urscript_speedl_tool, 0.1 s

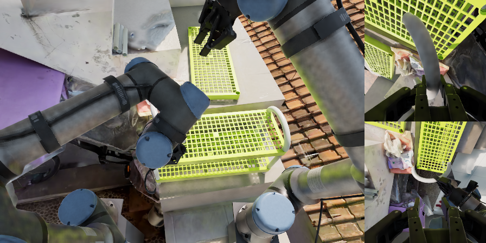R 50 343 477, -46 89 -4, 28 10 -95, 41. L -80 604 416, -7 70 71, -85 33 -41, 24. Camera 1019, 0 82 57, 100 0 0

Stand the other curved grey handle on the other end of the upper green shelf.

speedl(in_tool([0.000, 0.000, 0.000, 0.00, 0.00, 0.00]), a=5) # right
rq_move(138) # right
speedl(in_tool([0.091, 0.108, 0.121, -1.28, 0.05, 2.10]), a=5) # left
rq_move(255) # left
